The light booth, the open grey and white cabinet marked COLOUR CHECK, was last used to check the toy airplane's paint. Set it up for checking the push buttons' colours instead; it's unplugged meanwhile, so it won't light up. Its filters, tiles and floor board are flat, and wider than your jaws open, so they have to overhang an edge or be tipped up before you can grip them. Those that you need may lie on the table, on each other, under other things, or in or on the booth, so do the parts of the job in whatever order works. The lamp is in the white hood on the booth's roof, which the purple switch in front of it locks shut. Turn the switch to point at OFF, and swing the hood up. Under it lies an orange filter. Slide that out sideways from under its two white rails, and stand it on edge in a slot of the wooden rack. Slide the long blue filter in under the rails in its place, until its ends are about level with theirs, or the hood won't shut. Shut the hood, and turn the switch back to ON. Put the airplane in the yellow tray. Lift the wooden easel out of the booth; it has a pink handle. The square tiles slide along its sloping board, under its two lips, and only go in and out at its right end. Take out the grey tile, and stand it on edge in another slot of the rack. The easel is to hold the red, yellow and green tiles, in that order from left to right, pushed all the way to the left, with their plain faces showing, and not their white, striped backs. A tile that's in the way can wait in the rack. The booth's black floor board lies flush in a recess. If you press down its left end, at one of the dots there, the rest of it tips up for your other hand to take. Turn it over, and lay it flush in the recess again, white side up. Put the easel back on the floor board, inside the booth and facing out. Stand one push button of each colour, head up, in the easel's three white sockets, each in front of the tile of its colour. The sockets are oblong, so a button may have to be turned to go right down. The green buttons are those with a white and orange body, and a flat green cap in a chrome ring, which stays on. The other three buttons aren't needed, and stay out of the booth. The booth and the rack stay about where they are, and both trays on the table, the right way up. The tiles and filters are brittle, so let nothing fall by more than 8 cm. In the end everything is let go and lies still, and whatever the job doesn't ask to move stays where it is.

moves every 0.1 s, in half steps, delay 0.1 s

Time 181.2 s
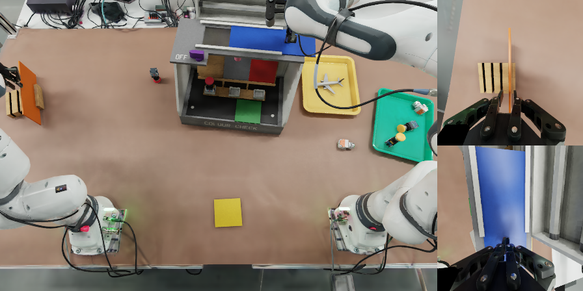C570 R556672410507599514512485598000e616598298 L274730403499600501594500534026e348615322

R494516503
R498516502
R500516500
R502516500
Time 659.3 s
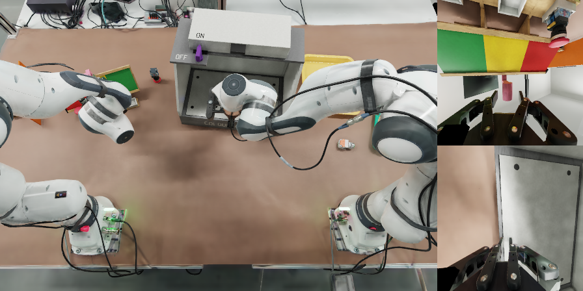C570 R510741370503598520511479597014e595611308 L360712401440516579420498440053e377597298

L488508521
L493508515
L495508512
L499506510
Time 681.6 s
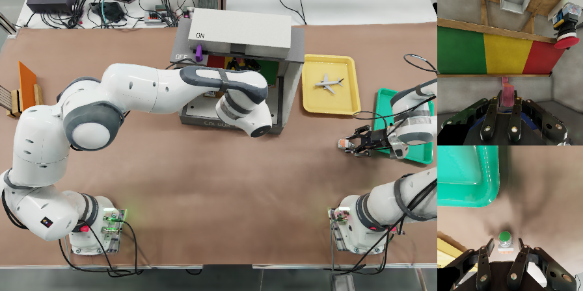C570 R638761346446583511479499402059e641598304 L515693414485518597401500484028e422630319

L500506500
R502500500500500500460 L500506500
R500500500500498500460 L500506500
R500500500500498500460 L500506500
R500500500500498500460 L500506500
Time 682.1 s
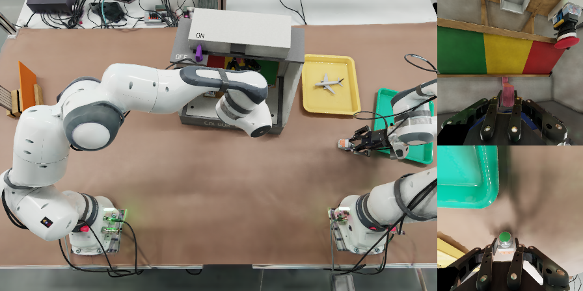C570 R638761346446583512478500402037e641598304 L515693414485518597401500484028e422630319

R500500500500498500463 L500506500
R500500500500498500463 L500506500
R500500500500498500463 L500506500
L500506500
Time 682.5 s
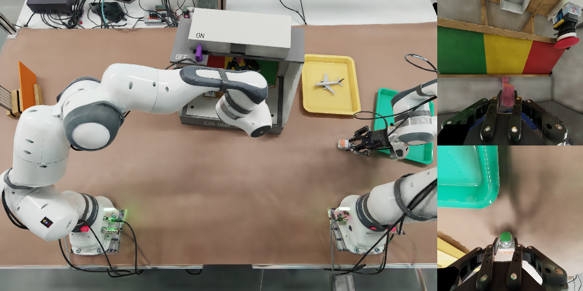C570 R638761346446583512479500402037e641598304 L515693414485518597401500484028e422630319

L500506500
L500506500
L500506500
L500506500
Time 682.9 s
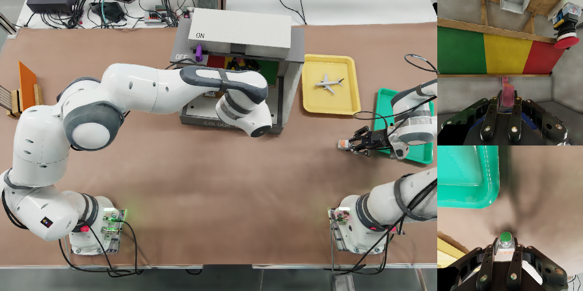C570 R638761346446583511479500402037e641598304 L515693414485518597401500484028e422630319

L500506500
L500506500
L500506500
L500506500
L500506500
L500506500
L500506500
L500506500
L500506500
L500506500
L500506500
L500506500
L500506500498500500524
L500506500498500500524
L500506500498500500524
L498500502498498500517
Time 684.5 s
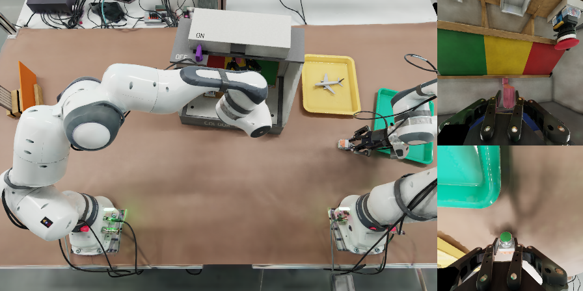C570 R638761346446583511479500402037e641598304 L515696414485519597401499485047e422631319

L498482502500498498505
L500470502
L500470502
L500476498
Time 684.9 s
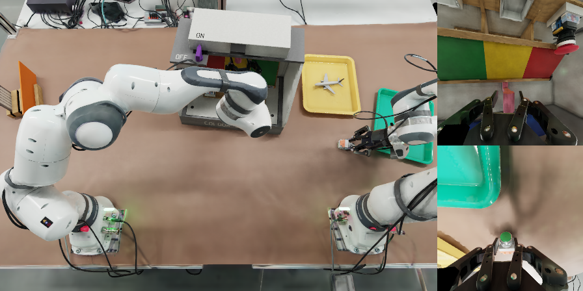C570 R638761346446583511479500402037e641598304 L515695415484520597401500484052e422631319

L498486496
L499494494
L496500496
L496504496
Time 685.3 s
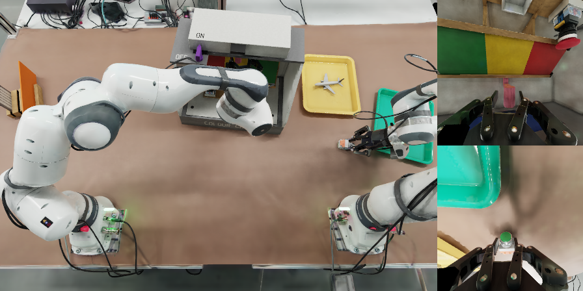C570 R638761346446583511479500402037e641598303 L515693414484520597401500484052e422631319

R498474500 L496504498
R500446500 L496504498
R491420507500500498490 L500496472
R480402516502500496490 L505490446
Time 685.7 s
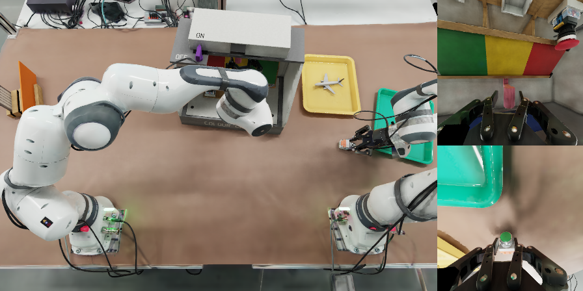C570 R640757346446584508482497402037e642597298 L515694414485520597401500484052e422630318

R462398525505496492490 L509480420
R451404530505494488490 L510472407
R443414533503490484490 L511470403
R443424535500488482490 L509472404
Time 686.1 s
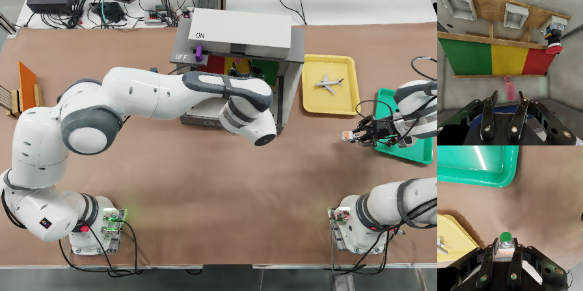C570 R635743352449586506485498401037e642593281 L518692401485521597401498485052e423627314

R444432537500488480490 L502474408
R444434541498488482490 L498474411503498494500
R442434543498486482490 L477468422493496493500
R438434547498484482490 L458462430485494491500
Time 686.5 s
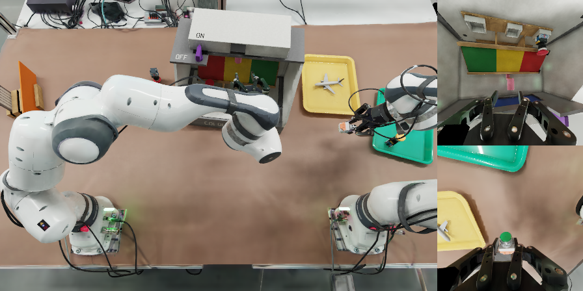C570 R627732358459591501493498400037e640592270 L519689385484524596401498484052e422621308

R432436544498482480490 L439454444479494488500
R424438539498480478490 L426446455475494488500
R417444533500478476490 L419448463471496489500
R411448528500476474490 L417452464469496489500
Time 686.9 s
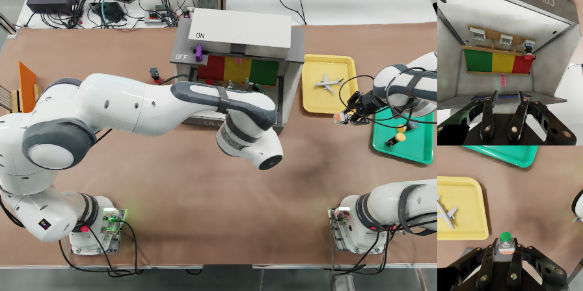C570 R619724363469595497502498400037e637592267 L511683377481536591402500479052e415613304

R406456518502474472490 L417454464467498491500
R403462507505474470490 L419454463467500491500
R400472495507474470490 L421454461467500491500
R399478483509474469490 L421450463469500491500
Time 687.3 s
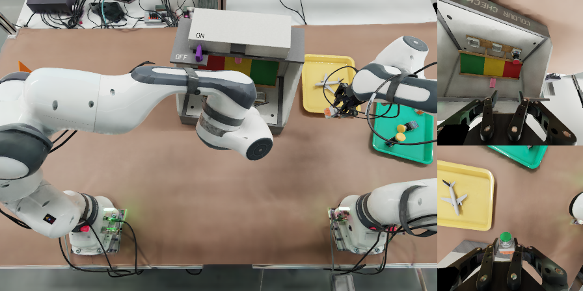C570 R604718365488599497516499401037e634593265 L497678370480557579403499476052e401601293

R400482471511474469490 L421448463469500491500
R401484463513476469490 L421448463469500491500
R403484457515476469490 L423446463471502491500
R408484454517476469490 L423446463471502491500
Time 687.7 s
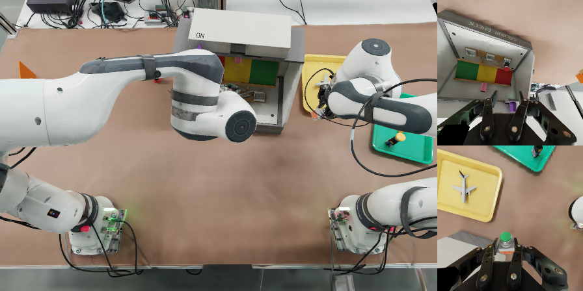C570 R591716361505600504528502404037e630593262 L486673362481574565403497475052e391595279

R410480452519476470490 L423444463473502492500
R410476452519476470490 L423444465471502491500
R410468454521476470490 L425444465471502489500
R410464456521474470490e475510468 L427446463471504489500
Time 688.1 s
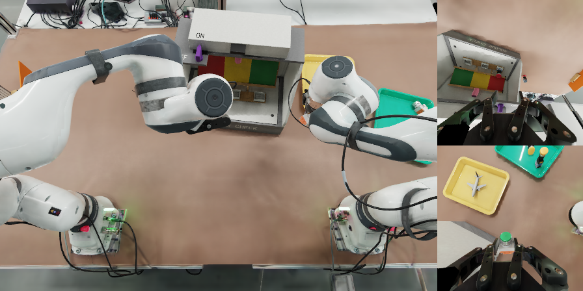C570 R581714355519597514539506408037e628594258 L476667356483584552403496475052e384593265

R409458460523474470490e474510472 L429450460471504489500
R411454464523472470490 L428452453469504491500
R414448476525472468490 L428454449467504491500
R413444484525470468490 L428454449467504491500
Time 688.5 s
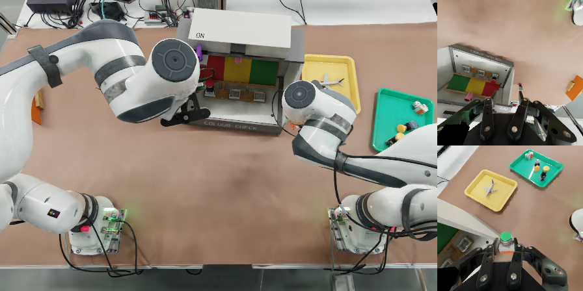C570 R567706349533588533554511417037e624596253 L463660348488593533403496476052e376594254

R412446496525468468490 L428454451467506491500
R409450504523466470490 L428456453467506491500
R410464514521464472490 L428456453467506491500
R410476520516464473490 L428456455467506491500
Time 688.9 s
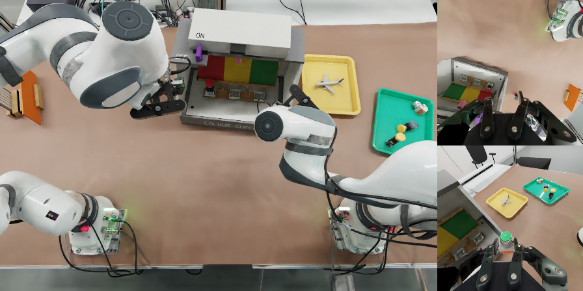C570 R559696351541575552568513428037e621596252 L453655342492598518403496478052e370595250

R413494530514464475490 L428454457465506489500
R416508537512462477490 L427452461465506489500
R422526543512460479490 L427450463467506487500
R427538548512460481490 L429448466467506487500
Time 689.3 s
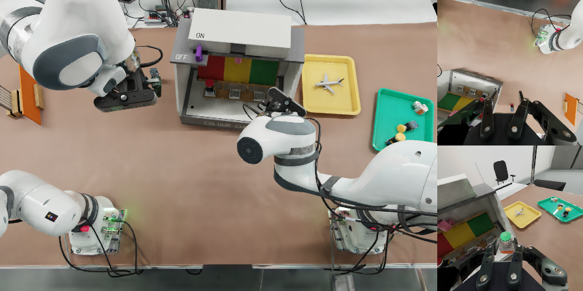C570 R551692358539559570583511445037e617596260 L441650335497600499402497481052e365596248

R433556550510460483490 L436452470471506489500
R437570551509460485490 L444456475473506490500
R444588547505462490490 L467466487483504492500
R448606544499464494490e517532732 L486476495490504497500
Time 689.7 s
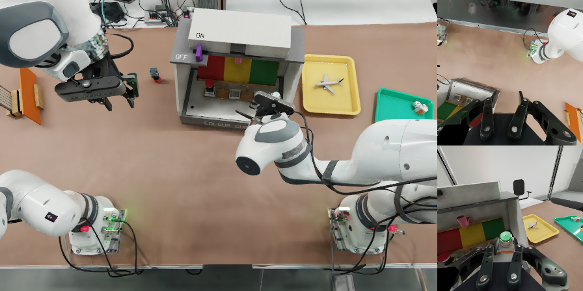C570 R545694369530540587594505465037e615596278 L431645330502599484401500483052e362596247

R456622540495466493490 L500484502
R461622535497466492490 L506486503
R467616531497472492490 L506488505
R474602526497478494490 L503488506
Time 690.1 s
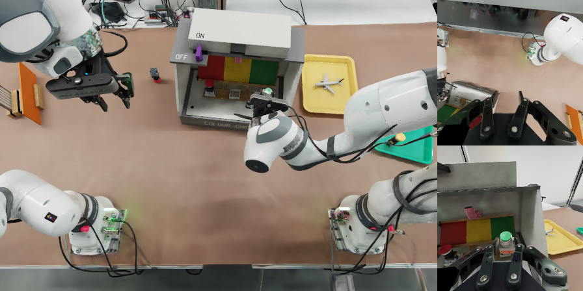C570 R542709381516535592599501483037e616601304 L430645329503599483401500484052e361596247

R477578512496486496490 L503488508
R481564510494492499490 L503492508
R481554506494496501490 L501496508
R479548508494496501490 L501500508
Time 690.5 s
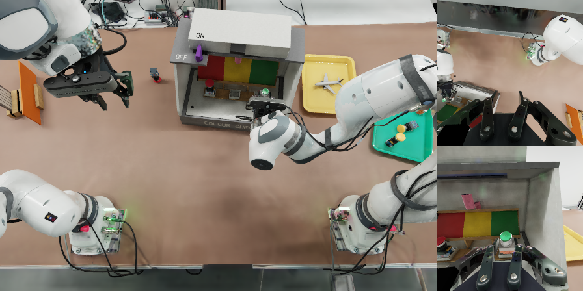C570 R542716386512534593599500487037e616605313 L431643329503598483401500484052e361596248

R480544504494498501490 L499502506
R478546502492498501490
R478544498492498501490
R478544496492498501490 L496500500
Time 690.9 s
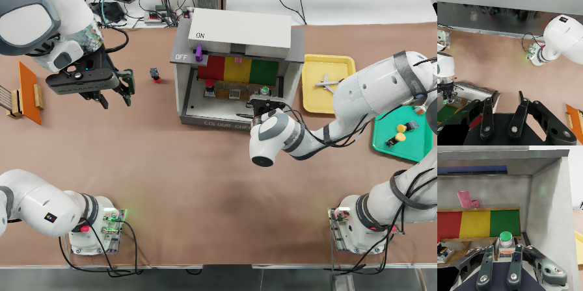C570 R543718390512534593599499488037e615607316 L431643330503598482401500484052e362596249

R478544496492500501490 L496500498
R478542494492500503490 L496500500
R478544494492500503490 L496500500
R479540492492498501490 L496500500
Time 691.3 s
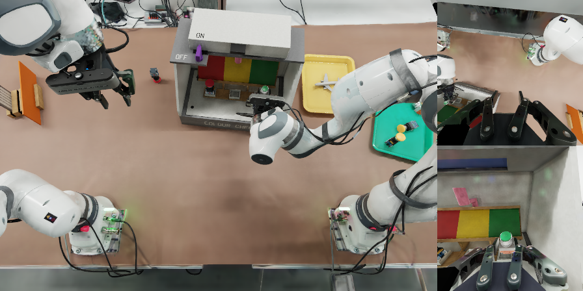C570 R543720392512534593599500487037e615609318 L431643330503598482401500485052e362596249

R479536488492498501490 L496500500
R479532484492498501490 L496500500
R478530482492498501490 L496500500
R478528480492498501490 L496500500
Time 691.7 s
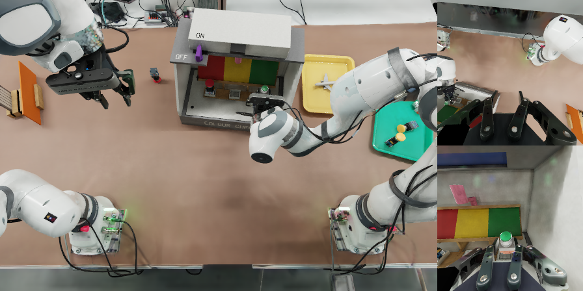C570 R543721392512534593599500487037e615610320 L431643330502598482401500485052e362596249

R478528480492498501490 L496500500
R480526482494498501490
R487520489
R494512495
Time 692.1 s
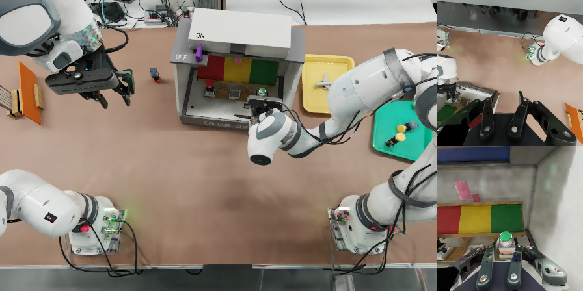C570 R540724390511537592599500489037e614611321 L431643330502598483401500484052e362596249

R500504500
R504498502
R504494502
R502494500
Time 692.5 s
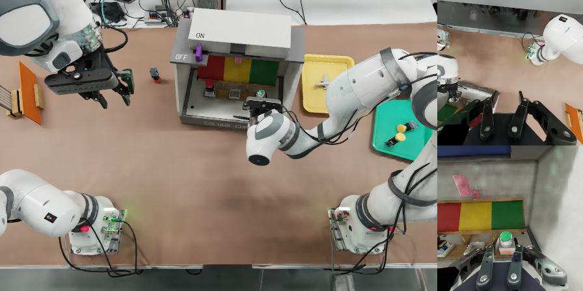C570 R540725390511537592599500488037e614612322 L431643330502598483401499484052e361596249

R502494500
R502494500
R502494500
R502496500
R502496500
R502496500
R502496500
R502496500
R503498510
R506502521
R506504521
R506506525
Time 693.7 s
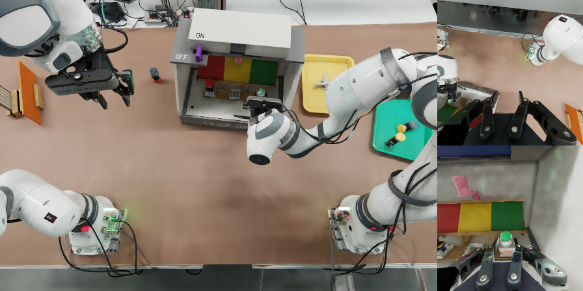C570 R541725392511536593599500488037e614612322 L431643330502598483401499484052e361596249

R502508522
R500512522496500500490
R499514516
R495520512
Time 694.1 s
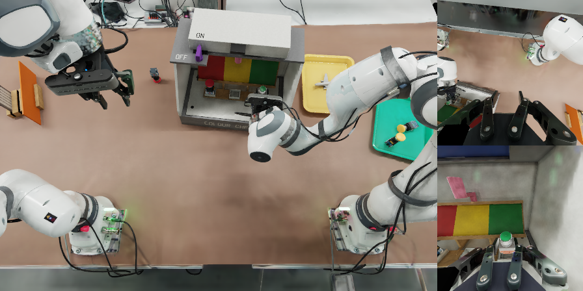C570 R542724395512534593599500488037e614612323 L431643330502598483401499484052e361596249

R493526507
R491532505494500499490
R492536503494500499490
R490536501494500501490
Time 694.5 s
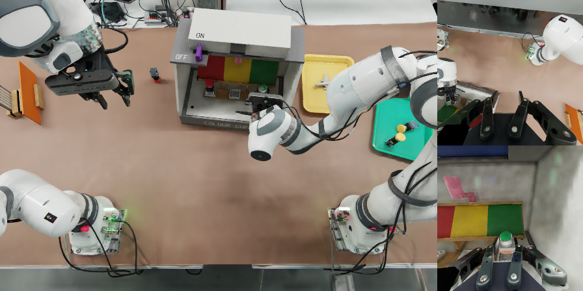C570 R542725396512534593599499488037e614613323 L431643330502598483401499484052e361596249

R488532501494500501490
R488526501494500501490
R490522501
R490522501
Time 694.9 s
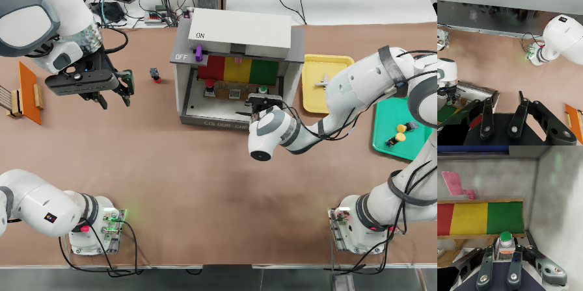C570 R542726396512535593599499488037e614614324 L431643330502598483401499484052e361596249

R490522501
R490520501
R494516501
R496510502
R498506500
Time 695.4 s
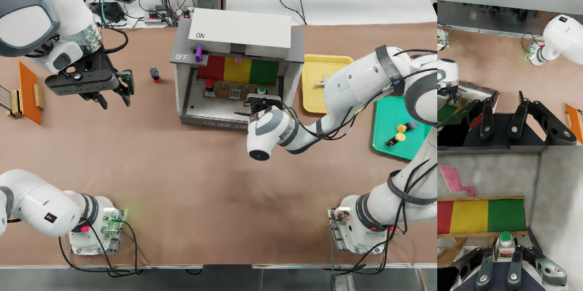C570 R541729396512537592599500488037e614615326 L431643330502598483401499484052e361596249

hold
hold
R502494498
R502494498
